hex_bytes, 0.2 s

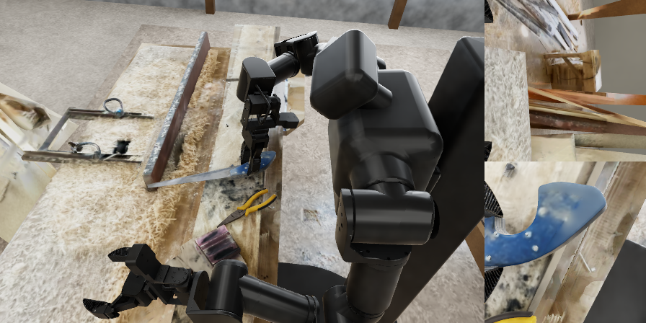R 20 843 786, -15 99 -6, 34 -1 -94, 47. L -343 783 374, -94 26 21, 22 2 97, 105. Camera 885, 0 72 69, 100 0 0

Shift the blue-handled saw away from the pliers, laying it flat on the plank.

7A080D7D48777FFAA8B12800800800800800800000
